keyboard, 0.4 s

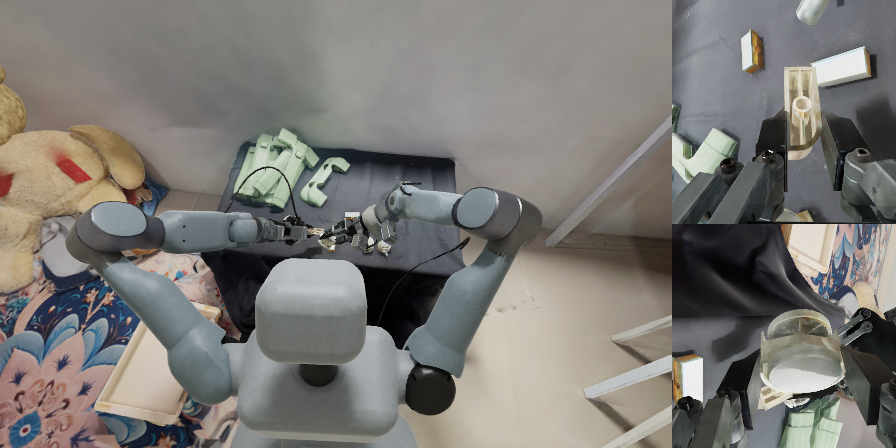R -32 970 609, -78 63 -1, -62 -78 -10, 50. L -81 1019 677, 64 65 41, -9 60 -80, 19. Camera 1115, 0 82 57, 100 0 0

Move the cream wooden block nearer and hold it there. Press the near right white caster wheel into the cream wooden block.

R> a46 r8 w2 k8 e6 j5 x42 L> a22 r5 w9 i3 e15 j7 x19
